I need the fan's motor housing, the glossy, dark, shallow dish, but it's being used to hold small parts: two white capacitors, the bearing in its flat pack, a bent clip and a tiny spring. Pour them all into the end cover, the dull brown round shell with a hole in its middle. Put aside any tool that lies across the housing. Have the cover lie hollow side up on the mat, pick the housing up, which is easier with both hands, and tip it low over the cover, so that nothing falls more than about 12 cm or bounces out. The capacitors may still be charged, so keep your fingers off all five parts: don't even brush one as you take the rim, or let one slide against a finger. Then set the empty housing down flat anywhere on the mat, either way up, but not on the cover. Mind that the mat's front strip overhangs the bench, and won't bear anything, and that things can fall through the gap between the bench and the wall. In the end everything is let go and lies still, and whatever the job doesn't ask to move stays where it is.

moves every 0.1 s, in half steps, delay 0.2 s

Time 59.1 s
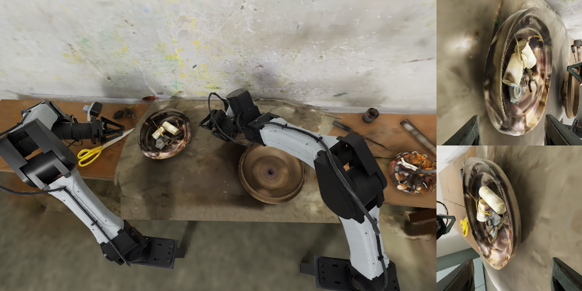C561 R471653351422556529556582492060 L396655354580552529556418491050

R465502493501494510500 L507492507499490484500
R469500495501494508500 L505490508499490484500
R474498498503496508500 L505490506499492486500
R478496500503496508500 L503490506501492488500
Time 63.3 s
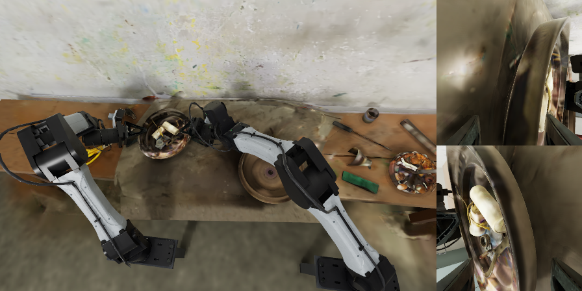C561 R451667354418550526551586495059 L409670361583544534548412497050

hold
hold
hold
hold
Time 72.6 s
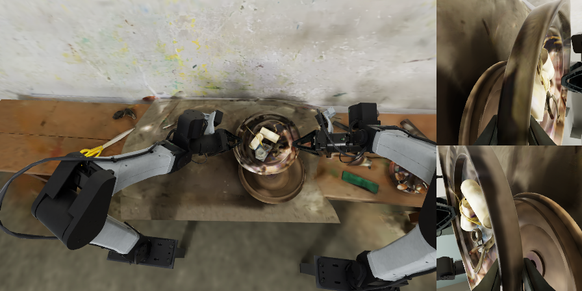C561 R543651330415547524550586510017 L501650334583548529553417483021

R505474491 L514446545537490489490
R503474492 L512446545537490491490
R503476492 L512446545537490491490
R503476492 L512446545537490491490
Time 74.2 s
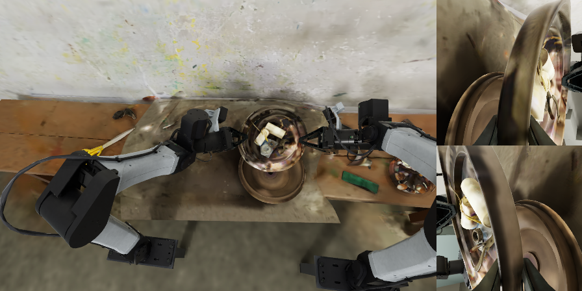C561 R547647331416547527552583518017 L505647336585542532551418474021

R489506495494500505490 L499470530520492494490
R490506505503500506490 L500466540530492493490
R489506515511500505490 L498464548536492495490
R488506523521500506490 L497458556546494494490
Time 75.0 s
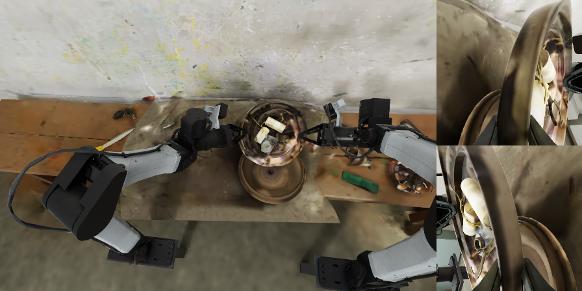C561 R548646336417543535553579529017 L505646341585536539551423461021

R485496536535496509490 L495432557560496495490
R487498531531496509490 L496436549556496495490
R486502525529494509490 L496436543554496495490
R485504515527494510490 L497438530550496495490
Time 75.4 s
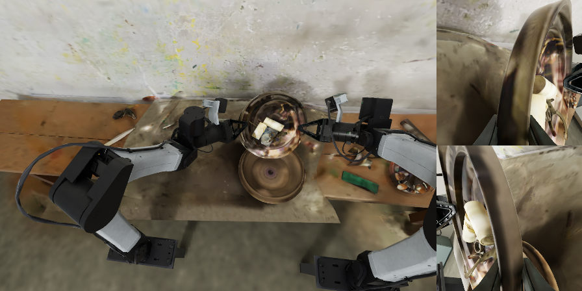C561 R547643342417536543554572544017 L505642347585527545550432447021

R487504509525494510490 L496438522550496495490
R486502499525494510490 L497438512548498496490
R487502493525494508490 L496438504548498494490
R487504487525492508490 L497440494548498494490
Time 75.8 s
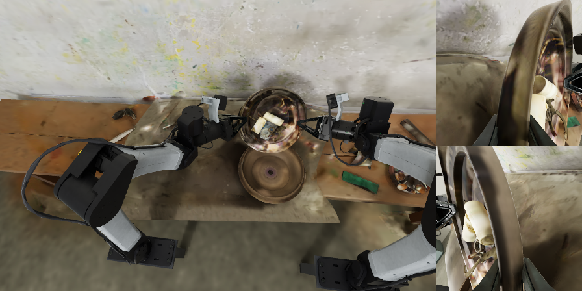C561 R547642345417529548554565554017 L505640350585521549551441437021

R487504485527492508490 L497442488547498492490
R489500485529494507490 L499438486549496491490
R488496483529494507490 L499436484549496491490
R490496483529494505490 L498434480549498491490
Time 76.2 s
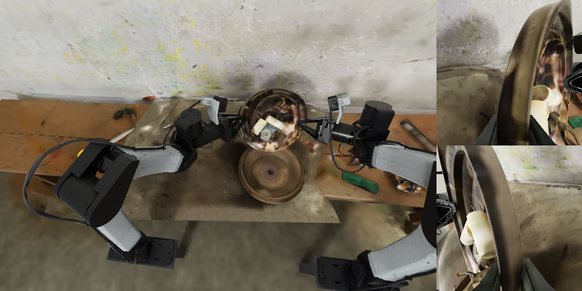C561 R547641344417522550553558562017 L505638350585515551551451429021

R490496481531492505490 L498436480549496489490
R490496477533492505490 L498436474551498491490
R491500473533492507490 L499438466553498491490
R491502467533494507490 L499440462551498491490
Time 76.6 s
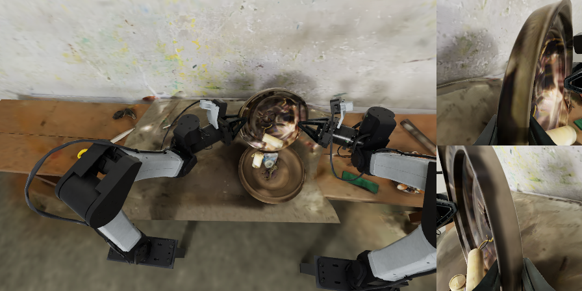C561 R547639343416515553553548570017 L505635348585507552551462423021

R491502467531494505490 L498442460549500491490
R491500469529494505490 L501442464547500490490
R492500477520494504490 L499444472539500490490
R492504477516494505490 L499448472535502491490
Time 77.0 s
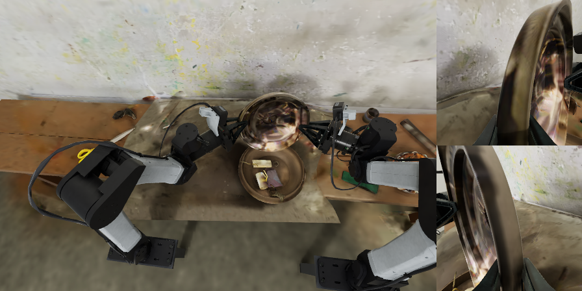C561 R547638340416506554552538577017 L505634344585500553552474418021

R492508475514494505490 L499452470533502491490
R491512473514494505490 L499456468533502491490
R491514473511496505490 L501460468529504491490
R491514473509496505490 L501458470529504489490
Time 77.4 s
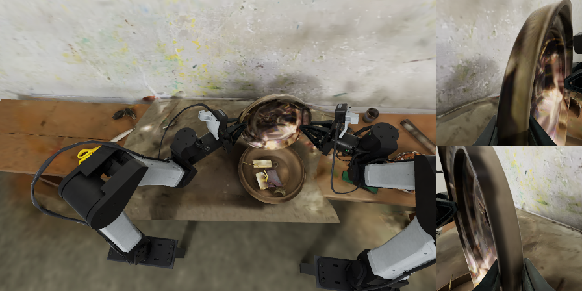C561 R547637338416501554551529581017 L505632342584494553552483416021

R492512475508496503490 L501458470527504489490
R492514477506496503490 L500458474525504490490
R492514479502496504490 L500460476521504490490
R492516481498496504490 L500462478519504490490
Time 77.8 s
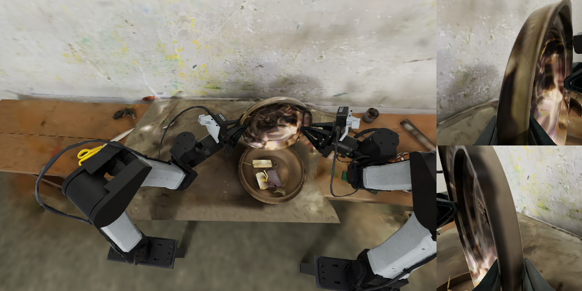C561 R547636337416498553551524582017 L505631340584491553552488415021

R490518483496496504490 L500464480517504490490
R490520483496496504490 L500464480515504491490
R490520483496496504490 L500464480515504491490
R490520483496496504490 L500464480515504491490
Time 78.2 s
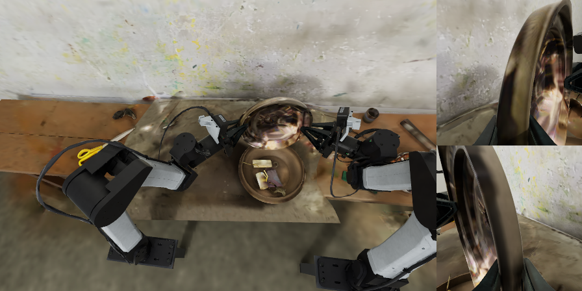C561 R547636337416497553551523583017 L505631340584490553552490415021

R490520483496496504490 L500466480515504491490
R491520485492494505490 L501466484511504491490
R491518489488494503490 L499466488507502491490
R492514499480492502490 L500464498499502488490
R491510509470492501490 L499462510489500487490
R492502517460492500490 L498456520481498486490
R490496523454492500490 L499450528473498486490
R480500524448492501490 L491454529466498485490
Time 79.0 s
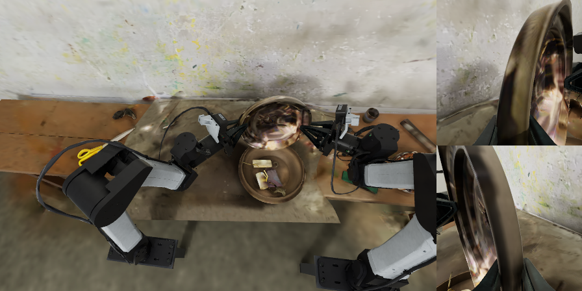C561 R547636339415501552550527582017 L505632341583492555553484417021

R472508523442492501490 L481466530463496485490
R455524516436492500490 L464482525457496486490
R443534511434492500490 L452492522455496486490
R428538505436494500490 L437498516455496486490
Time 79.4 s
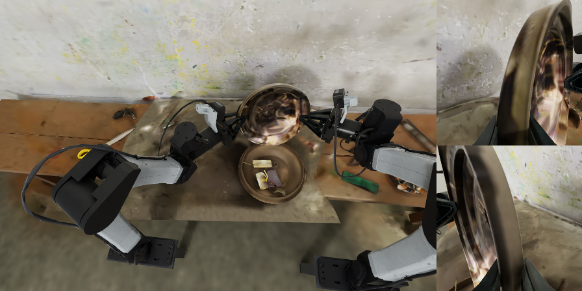C561 R546632344413513548549539578017 L503629346581499558555468423021

R420542499436492500490 L427504513457496486490
R409548490438492500490 L416512502455496488490
R402556483436490500490 L409520492455494488490
R422556479446492503490 L428516486465496489490
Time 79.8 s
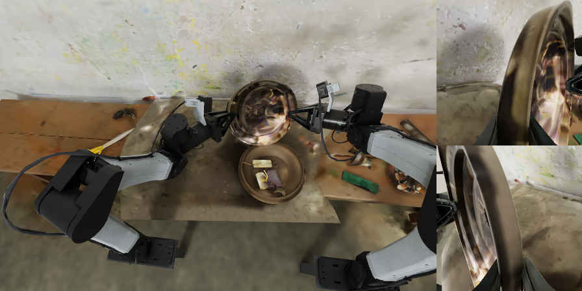C561 R537632348413526543550554568017 L494631350579509560556450434021

R422556477448492503490 L428516486467494489490
R418552477448492503490 L424516487467494489490
R422544481454492502490 L427508489471494489490
R414542484454492502490 L421506491471492489490
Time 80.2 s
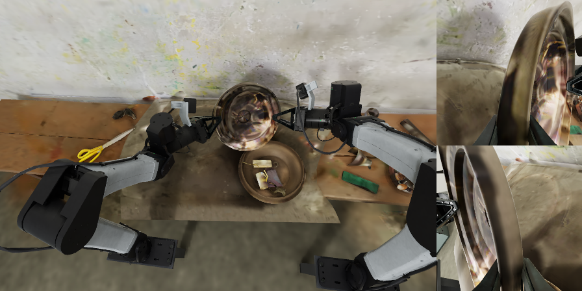C561 R526636347413536535550566556016 L483637349579519559555437446021

R412544484450492503490 L419510493469492489490
R422544485454492502490 L429508494471492489490
R419546487450492503490 L423514497467490489490
R417546490446492501490 L422516499463490487490
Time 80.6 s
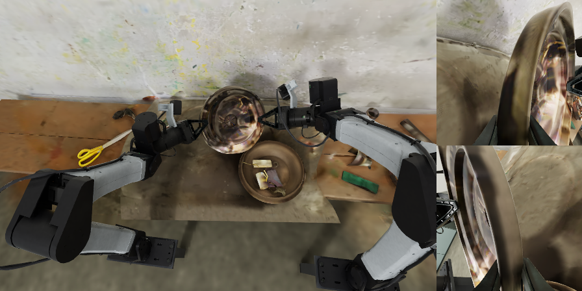C561 R515639347414543527550573547016 L472640348578526558555428457021

R431540490454492502490 L436508500471492489490
R431546494452494500490 L436514508467492489490
R436552500450494501490 L439522514465494489490
R446546501458494502490 L451516515471494491490
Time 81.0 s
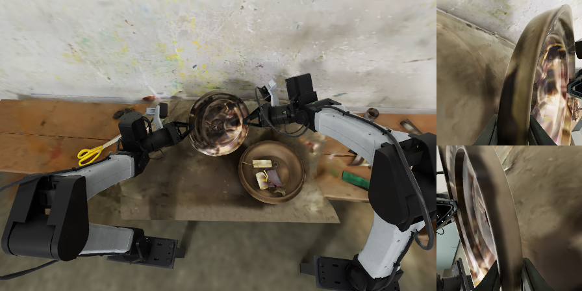C561 R504643348414548517551579535016 L461645348576533556555421472021

R450566499454494500490 L455538512467494489490
R455582494448494499490 L460556506459494488490
R463572493454494500490 L468544507467496489490
R467576491456494500490 L472548503467496489490
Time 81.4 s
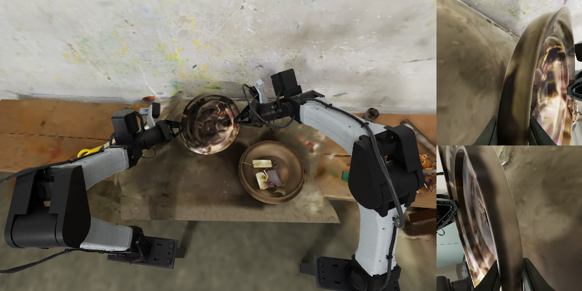C561 R497647352415551509552582524016 L454649351575538554554417484021

R474572484458494500490 L480546498469496489490
R479560488464494501490 L484532501477496490490
R482562484468494503490 L488534499481496490490
R488560477472496503490 L491532495483496492490
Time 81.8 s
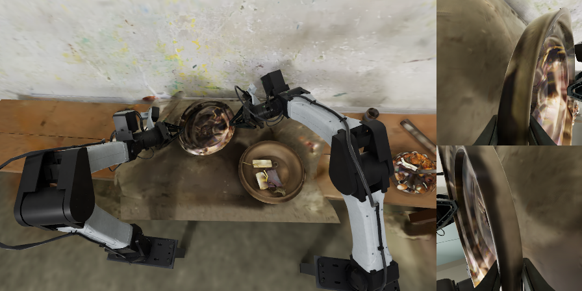C561 R493655354415553500553584514016 L450658353575544550553415496021

R488552479476496504490 L494524497487498491490
R488550481480496504490 L494520497491498491490
R488548481482496504490 L492518499493496493490
R488546483484496505490 L492516501497496492490
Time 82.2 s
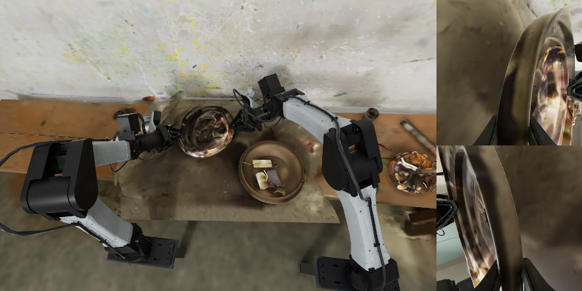C561 R493660354416554496554584508016 L450663352575547547552415502021

R488542483486496505490 L492510501497496492490
R488542481486496505490 L492512499497496494490
R490544479484496505490 L494512497497496492490
R490548479484496505490 L493516495495496492490
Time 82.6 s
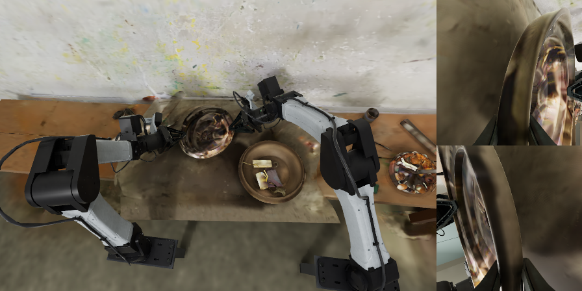C561 R493663355416554496554584507016 L450666353575547547552415503021

R490550475482496506490 L493518493495496492490
R489548473482496506490 L495518490493496493490
R489544473482496506490 L495512488493496493490
R489540473482496506490 L495508488493496493490
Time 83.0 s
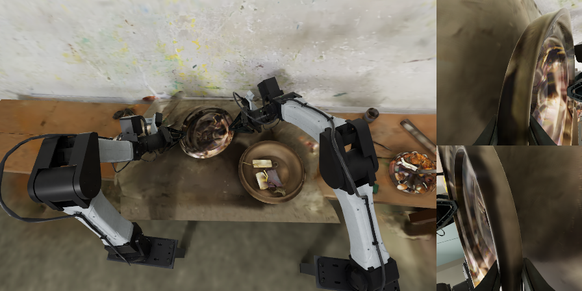C561 R493664355416554497554584508016 L450667354575546547552415502021

R489538473482496504490 L495506488493496493490
R489536473482496504490 L495506488493496493490
R491538473482496504490 L495506488493498493490
R489538473482494504490 L495506486493498493490
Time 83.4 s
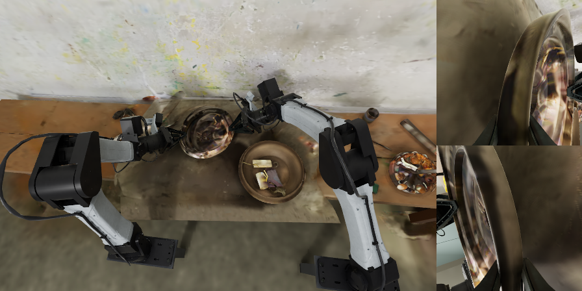C561 R493665355416554497554584508016 L450668354575546548552415501021

R491534473482496504490 L495506488493498493490
R494528476486496503490 L497500492495498492490
R496514482490498503490 L502490500497500492490
R499512484492498503490 L504488500499500494490
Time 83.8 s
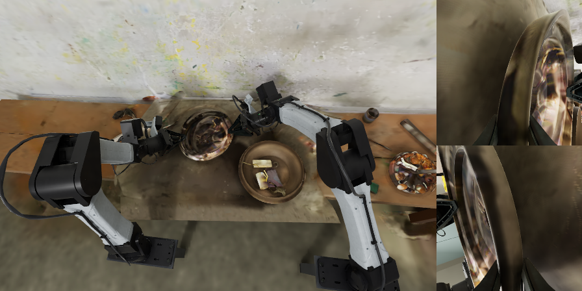C561 R492668354415553495553585506016 L449670352574548547552415504021

R499512486492496503531 L504488500499502494525
R499512486494496501531 L504490498499502494525
R501512490496498498525 L505494493497502494522
R511522515507504491500 L521512470483508493500
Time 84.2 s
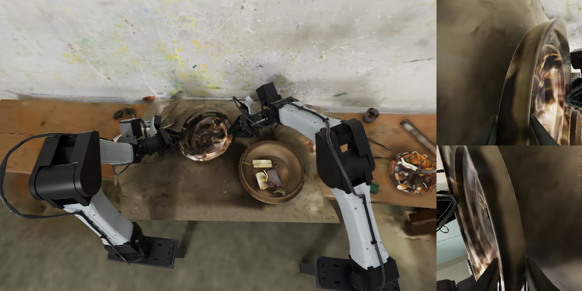C561 R491667351414550490550587502033 L447669355573546551552415503034

R519526528511508489500 L526524457477510494500
R519522532513508489500 L522526458477510494500
R517522529511508489500 L520526460477510494500
R515520527511508489500 L515524464480506496500
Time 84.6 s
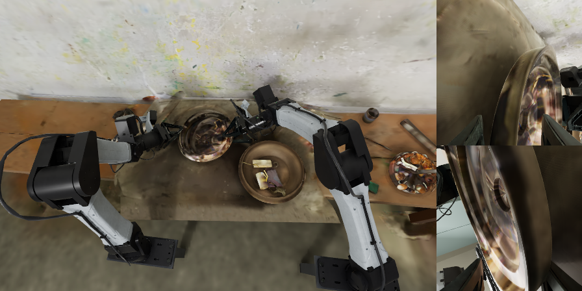C561 R489667348413547485547588500046 L446666358572543555551414499045

R512516525509508491500 L509522471484504497500
R514506517505506493500 L500514476488502499500
R515498509 L490504481494502501500
R529486505 L474488480
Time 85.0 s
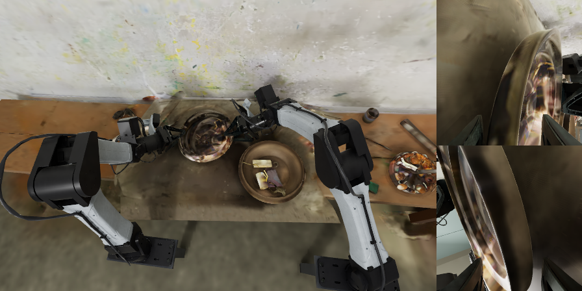C561 R490669351414550489550587503046 L448668354575545549549413504045

R542474502 L462480475
R556456501 L443468469
R564436500 L438462461
R556404497 L446448461
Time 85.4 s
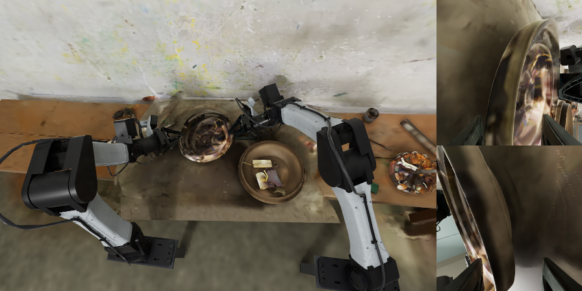C561 R495670352415552491552585502046 L445665351575545548550413503045

R546380494502496504500 L455436464
R523366486503494506500 L472426478
R508358481503494506500 L485422485
R498376478501494506500 L495442488494502499500
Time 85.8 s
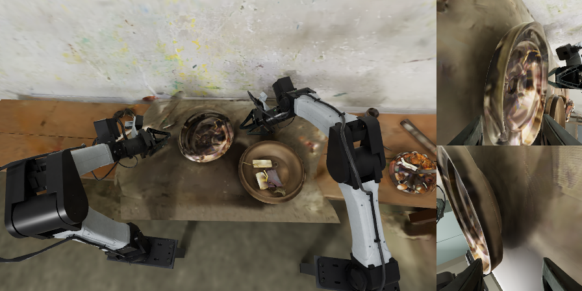C561 R506664355416554492554584501046 L437656346574545549550414503045

R496396474497494506500 L495460490492500497500
R496424474495496507500 L493480495492498497500
R496442474495496507500 L492490501494498499500
R494452476495498507500 L490492505
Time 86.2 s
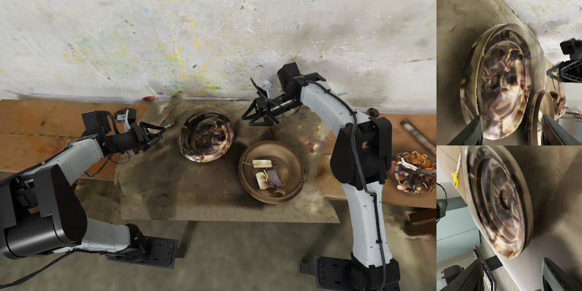C561 R507652356416554493554584504046 L437647344575545548550414502045

R492450481499498506500 L489490507
R492450483499498508500 L489490509
R492450483499498508500 L489490509
R493454485499498506500 L491492509
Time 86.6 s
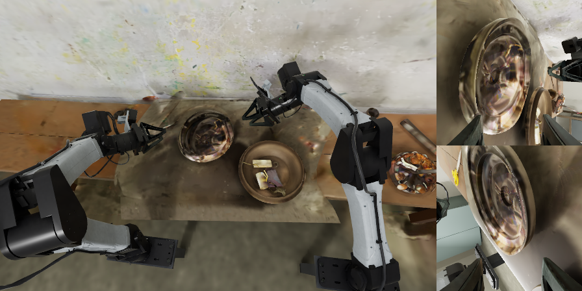C561 R507652355416554491554584502046 L437647343576546546550413505045

R495466488 L493496507
R495484492 L496500502
R496498496
R496502500
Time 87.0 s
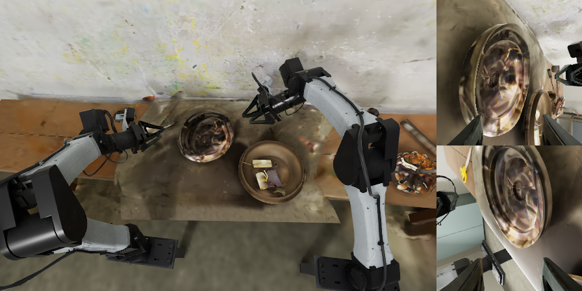C561 R507646354415552491552586503046 L436646344575546548550413504045

hold
hold
R500504502
R500506502
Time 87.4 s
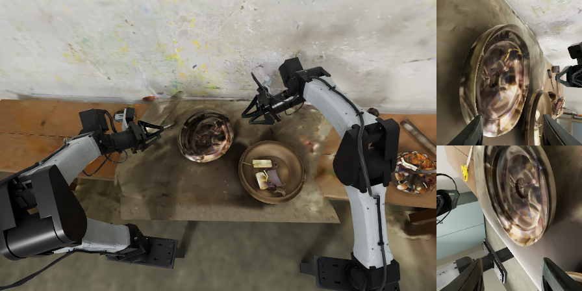C561 R506645353415551490551586502046 L436646345575546548550414504045

R500506502
R500506502
R500506502
R500506502
R500506502
R500506502
R500506502
R500506502
R500504502
R500504502
R500506502
R500506500
R500506500
R500506500
R500506500
R500506498
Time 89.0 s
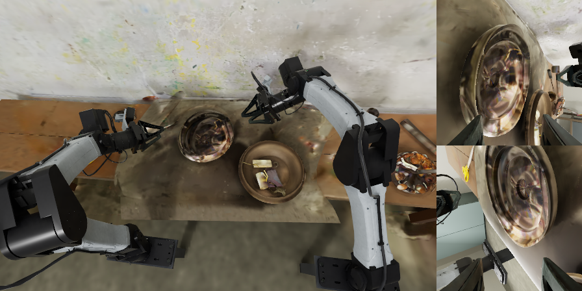C561 R506645353415551491551586503046 L436646345575546548550413504045

R502506498
R502506498
R502506498
R502506498
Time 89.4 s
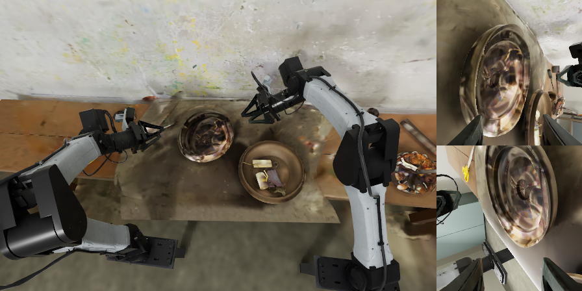C561 R506645354415551491551586503046 L436646345575546548550413504045

done
